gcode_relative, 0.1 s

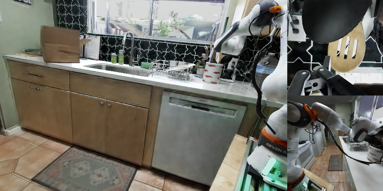R 724 440 282, 81 43 -39, -48 88 -3, 84. Camera -698 110 266, 73 59 -33, 65 -75 10

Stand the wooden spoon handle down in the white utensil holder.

G91 G1 X-11.2 Y-5.4 Z11.0 A-1.3 B2.1 C-0.1 S84.4
